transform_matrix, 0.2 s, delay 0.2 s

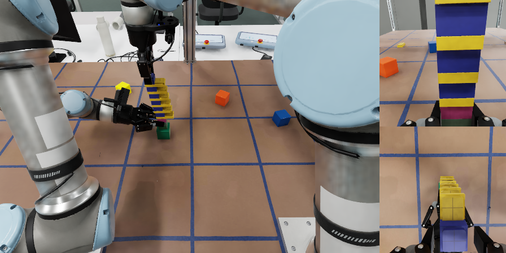R 457 131 275, 0 0 -100, -100 -1 0, 50. L 459 110 80, 1 -96 -26, -100 -1 -1, 32. Camera -138 6 668, 69 0 -72, -1 -100 -1
right matrix: 0.009 -1.000 0.000 0.457 -1.000 -0.009 -0.005 0.131 0.005 0.000 -1.000 0.275; gripper: 0.050
left matrix: -0.004 -1.000 0.010 0.459 -0.263 -0.009 -0.965 0.110 0.965 -0.006 -0.263 0.080; gripper: 0.032

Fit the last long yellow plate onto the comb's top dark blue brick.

right matrix: 0.009 -1.000 0.001 0.465 -1.000 -0.009 -0.003 0.111 0.003 -0.001 -1.000 0.313
left matrix: -0.003 -1.000 0.009 0.459 -0.263 -0.008 -0.965 0.110 0.965 -0.005 -0.263 0.080; gripper: 0.000
